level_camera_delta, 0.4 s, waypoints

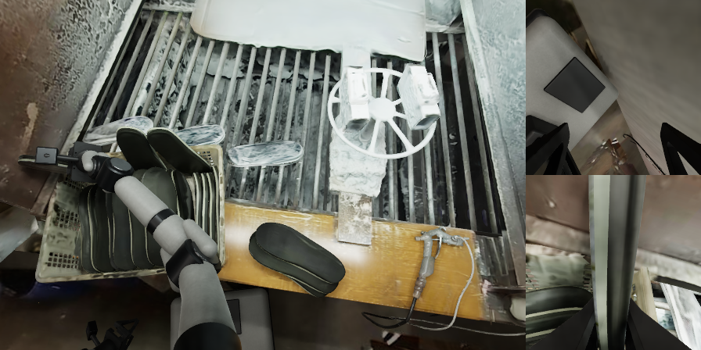R -545 733 319, -81 57 11, -1 -21 98, 18. L -476 1122 -126, 37 81 46, 40 -58 71, 74. Base. Camera 939, -2 93 37, 100 2 0

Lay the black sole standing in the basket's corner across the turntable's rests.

R515421496500500500482 L500500500500500500499 B500500500
